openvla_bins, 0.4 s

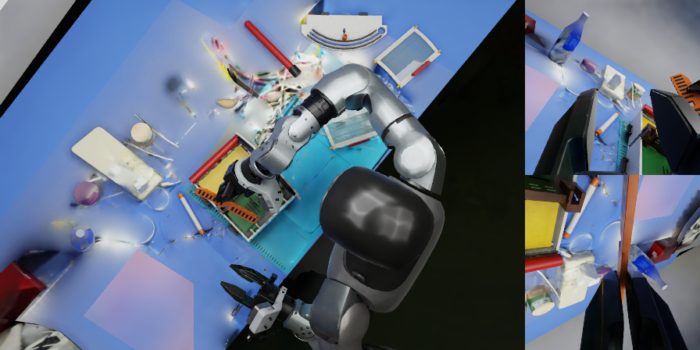R -84 41 1060, -61 44 66, -26 67 -69, 4. L -61 194 1051, -86 -51 4, 47 -81 -35, 37. Camera 1206, 0 -18 -98

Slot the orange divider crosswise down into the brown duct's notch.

138 115 137 143 151 139 0 128 128 128 128 128 128 118
